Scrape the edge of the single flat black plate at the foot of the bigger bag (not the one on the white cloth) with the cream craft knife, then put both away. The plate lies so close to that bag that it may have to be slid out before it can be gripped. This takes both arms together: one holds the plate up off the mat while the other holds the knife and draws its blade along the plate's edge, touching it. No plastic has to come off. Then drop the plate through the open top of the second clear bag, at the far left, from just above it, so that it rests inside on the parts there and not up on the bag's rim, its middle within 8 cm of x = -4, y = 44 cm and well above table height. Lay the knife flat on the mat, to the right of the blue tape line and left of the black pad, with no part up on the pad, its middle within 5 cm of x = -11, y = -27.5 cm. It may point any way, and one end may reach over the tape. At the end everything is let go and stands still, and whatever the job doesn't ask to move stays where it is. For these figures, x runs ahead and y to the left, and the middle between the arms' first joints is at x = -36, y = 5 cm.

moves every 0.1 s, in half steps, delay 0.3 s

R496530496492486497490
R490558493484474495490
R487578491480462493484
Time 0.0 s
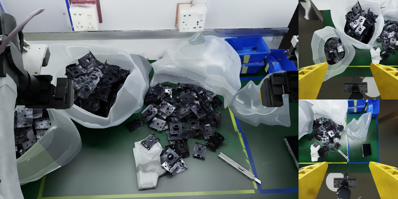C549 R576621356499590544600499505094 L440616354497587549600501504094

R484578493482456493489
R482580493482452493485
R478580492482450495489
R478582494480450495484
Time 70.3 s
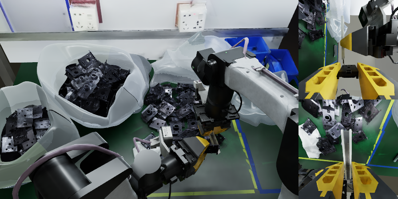C549 R540663361502600498598498521014 L533656348584500555498400502036

R498472502502506500490 L502506500
R496472504502506502490 L500510500
R496472502 L500512500
R496472502 L500512500
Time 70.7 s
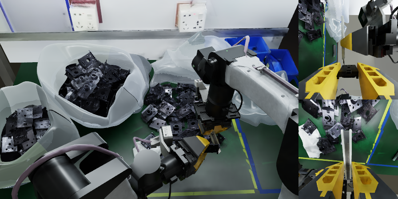C549 R540662361503600498598498520014 L533654348584498554497400501036

R494474502 L500512500
R494480500 L500510500
R494486500 L500508500
R494490500 L500508500
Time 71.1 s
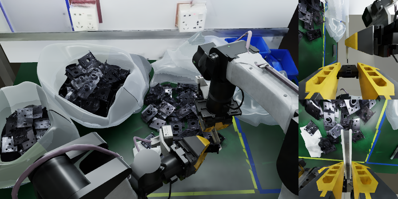C549 R540659361503600498598497519014 L533655348584499554497400501036

R494490500 L500508500
R494490500 L500508500
R494490500 L500508500
R496494500 L500506500
R494498498 L500506498
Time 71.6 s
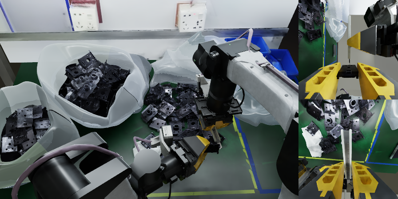C549 R540657361503600499598497519014 L533655348584499554498400501036

R494498498 L500506498
R494500498 L500504498
R494500498 L500504498
R494500498 L500504498
R494500498 L500504498
R494500498 L500504498
R494502498 L500504498
R494502498 L500504498
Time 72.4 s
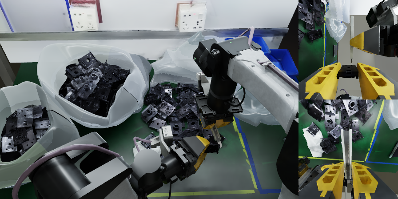C549 R540657361503600499598497518014 L533655348584499555498400502036

R494502498 L500504498
R494508498 L500504498
R496514498 L500504498
R496520498
R496526494
R499532492 L500502498
R499534490 L502500496
R499530488 L502494494
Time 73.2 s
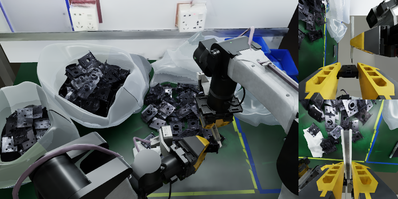C549 R540657362503600500598498517014 L533656349583500556498400502036

R499530488 L502490494
R501530488 L502488496
R501532490 L502486496
R501532490 L504484496504504496490
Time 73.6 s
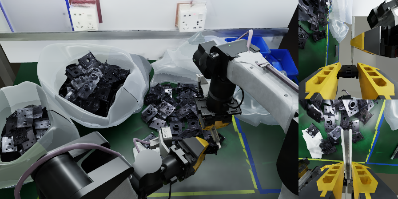C549 R540659362502600499599498517014 L533658349583502556500400504036

R503528490 L504482498504504496490
R503526490 L504480498504504494490
R503524492 L504478498504502494490
R503524492 L504478500504502494490
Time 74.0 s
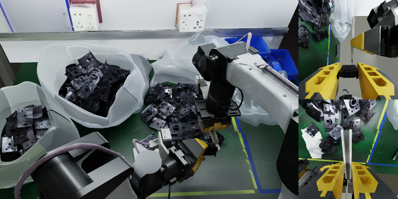C549 R540660361502600499599499517014 L533659348583504555502400504036

R503524492 L504480500504502494490
R503524492 L504480500504502494490
R502524494 L504480500504502494490
R502524494 L504480500504502494490
R500524494 L504480500504502494490
R500524494 L504482500
R501518492 L502486502
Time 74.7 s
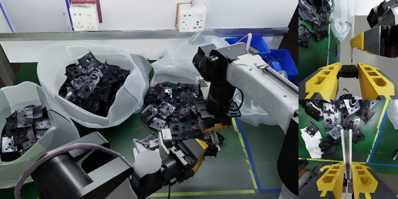C549 R540661361502600499599499517014 L533658348583503555501400504036

R500518494 L502486504
R500514494 L502488504
R500508496 L500490506
R500508496 L499490508
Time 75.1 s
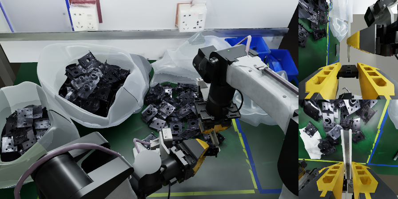C549 R540662361502600499599498517014 L533658347585502553500400503036

R498506496 L499490508
R500506496 L500490506
R500506496 L500490506
R500506496 L500490506
R500506496 L500490506
R498506496 L500490506
R498506496 L500490506
R498506496 L500492506
R498506496 L500492506
R498506496 L500492506
R498504498 L500494506
R498504496 L500496506
R498504496 L500498506
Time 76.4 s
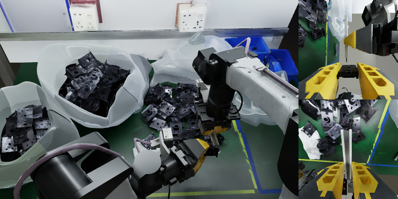C549 R540663361502600498599498517014 L533657347585501553500400502036

R498504496 L500498504
R498504496 L500498504
R498504496 L500498504
R498504496 L500498504
R498504496 L500498504
R498504496 L500498504
R498504496 L500498504
R498504496 L500498504
R498504496 L500498504
R518504499 L500498504
R538504501 L500498504
R556506498 L472488504503496510490
R571504495500498496490 L440490502504496522490
R590498498505496488490 L414508496505496536490
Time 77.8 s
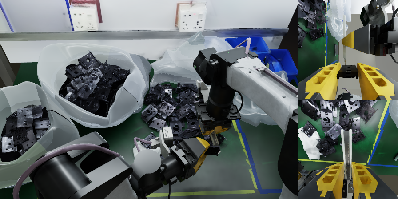C549 R541664361500600498599500515014 L534654348585498553498400501036

R580490504507494484490 L428542493501496536490
R584492502507492482490 L429560487499498540490
R592498498507492480490 L423574489497498548490
R605500495507494480490 L408560492501496548490
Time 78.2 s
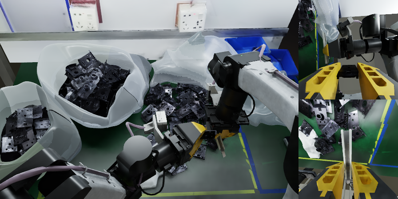C549 R546666359494600494599507511014 L526638350583494555499400491036

R609502494506494478490 L408548492507498549490
R611504490506494478490 L412548494507500551490
R603506489504492478490 L428542499509502545490
R603510483504492478490 L432526501513504543490
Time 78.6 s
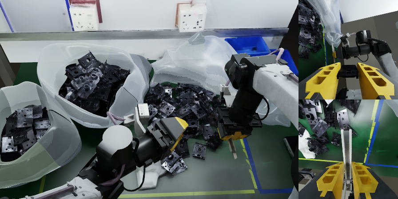C549 R555667358492600495599508508014 L514637350581508559517402489036

R604514481504490478490 L429530505509504545490
R600512479502492478490 L433534505507502543490
R598516477502492478490 L433530505509504543490
R600520475502492478490 L429532505507504543490
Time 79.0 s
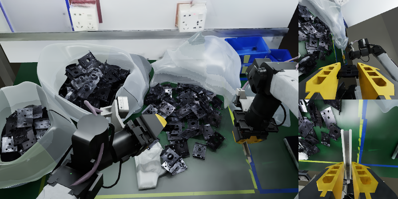C549 R566671357492600497600508505014 L501633350576519562536408483036

R594520470498492478490 L433534507507504541490
R590524470498490478490 L433530507507504541490
R590528470498490478490 L429530507507504541490
R586526470496492478490 L433530509505504538490
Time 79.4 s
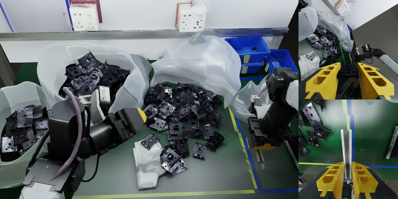C549 R575675354492600498600508502014 L489628352570526566552418477036

R574530473495490480490 L433530509505506538490
R564536478493488479490 L427534511503506540490
R558536476491488479490 L431536513501504536490
R552542476489490481490 L429538513503506536490
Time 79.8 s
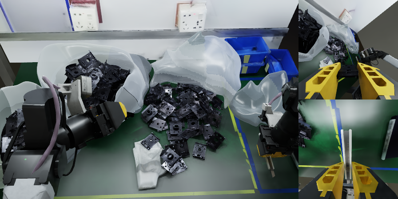C549 R582681353492600501600508501014 L478622352563532570566431472036

R550550475487490481490 L425542513502506534490
R548548475487492481490 L429542511500506532490
R544536475487492481490 L427546511500506530490
R542524477487492481490 L421548511498506528490
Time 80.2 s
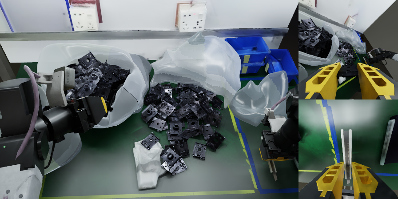C549 R585687353493600503600507502014 L466619354555538575579447469036

R542520479487492481490 L413552512498504526490
R542516477487492481490 L439554508495506518490
R542516477487492481490 L439556506495508516490
R542518479489492481490 L431556505495506516490
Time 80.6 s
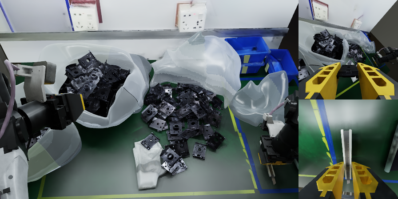C549 R585691353493600502600507502014 L453617356546542579588463469036

R542520479489494481490 L415560510497504518490
R542518477487494481490 L439560506493506510490
R542512477487494481490 L440560504495506510490
R542510479487494481490 L430558503497506512490
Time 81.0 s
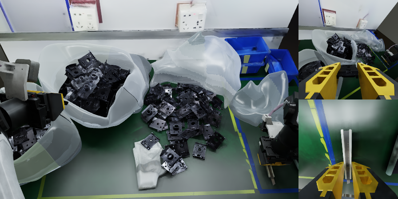C549 R585692353493600503600507503014 L442618357539543581592477468036

R542508479489494481490 L416558504497504514490
R542508479489494481490 L440560502494506506490
R542508479489494481490 L442570502494506506490
R537506481489494481490 L438580502496504506490
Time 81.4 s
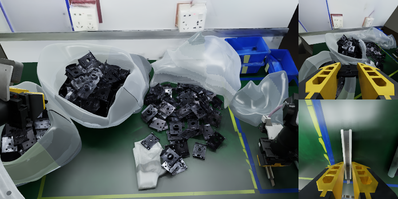C549 R585693353492600502600508503014 L430618359533544584594491468036

R531504482489494481490 L442582500494502502490
R525502488493496485490 L458594497490504493490
R521500491495498490490 L472600494489504487490
R512500495496500494490 L476608492487504483490
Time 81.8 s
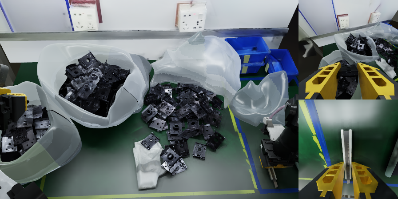C549 R588694351496600500600504505014 L420621360527544586595504468036

R506500498 L485614489483504479490
L491612487484504477490
L497606488484502477490
L499602486484502475490
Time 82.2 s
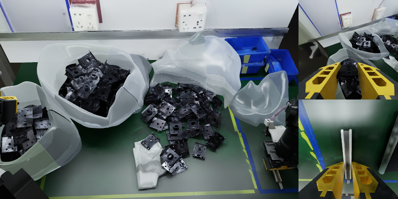C549 R590694350500600498600500506014 L415624361526543586594509467036

L501600484484502475490
L501600484484502475490
L503600484484502475490
L503598484484500475490
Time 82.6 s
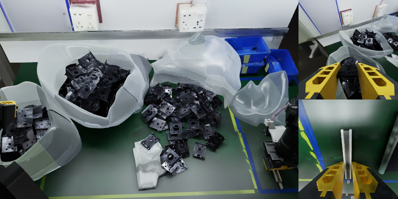C549 R590694350500600498600500506014 L413628361526543586594509467036

L505592484482500475490
L509588483482500473490
L509584483482500473490
L509584483482500473490
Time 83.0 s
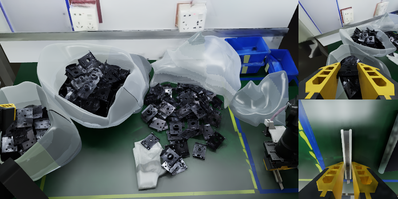C549 R590694350500600498600500506014 L412630361526543586594510467036

L509584483482500473490
L509584483482500473490
L509572485486500477490
L509544489491502487490
L508518495496502494490
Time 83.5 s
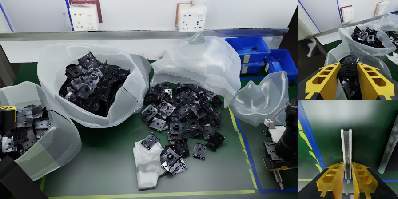C549 R590694350500600497600500506014 L412636361528545585594503467036

L504506498
L502504498
hold
hold
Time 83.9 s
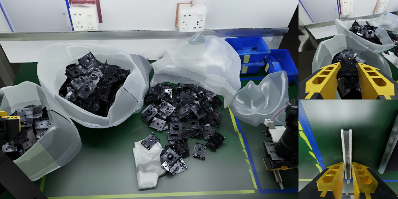C549 R590694350500600497600500506014 L413640359531547583594497466036

hold
R498498500500500500527 L500502500500500500523
R498498500502500500527 L500502500500500500523
R500498502502500500519 L500502500500500500520
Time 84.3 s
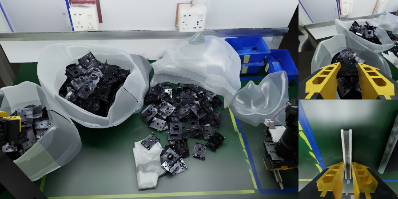C549 R590694350500600497600500506014 L413641359532546583594497466036

hold
hold
hold
R498472498 L495480484
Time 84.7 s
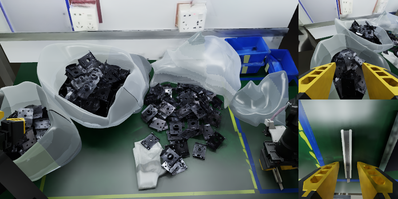C549 R590694350500600497600500506040 L413641359532546583594497466058

R498442498 L490460467
R502416506504500498507 L481436461504500506508
R507402521512500497507 L474414464511502515508
R507402521512500495507 L474412464513504517508
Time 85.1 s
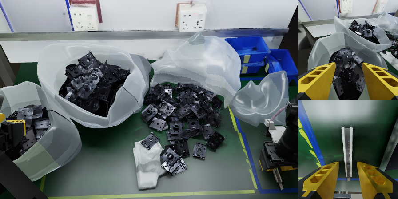C549 R589692348499600493600502506040 L414642355534548581594489468058

R505406514510500497500 L477416462513506519500
R503436512508500497500 L479440481511506519500
R505464512508500497500 L484462497511506521500
R502482506506500498500 L494478504507506515500
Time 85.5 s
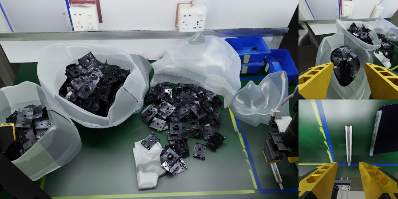C549 R590677349499600494600501506049 L411630347533548581594487469070

R502486502 L496482504505504508500
R502486502 L496480504505502508500
R502486504 L494480504505502508500
R500488504 L496482504504500506500
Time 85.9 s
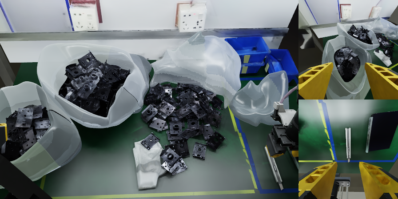C549 R590674350500600496600500506049 L410628346533547582594493466070

R500490504 L498488502
R500496502 L500494500
hold
hold
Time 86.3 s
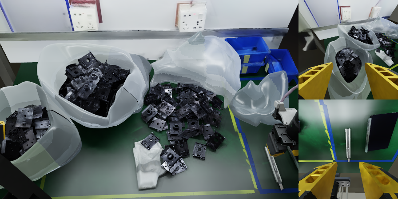C549 R591673350501600498600500506049 L409626347532547583594497466070

hold
hold
hold
hold
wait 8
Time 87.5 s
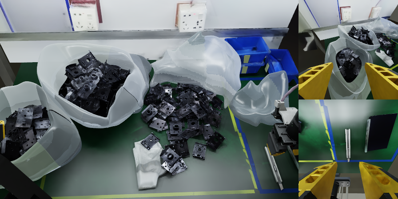C549 R591673350501600498600500506049 L409626347532546583594497466070

done
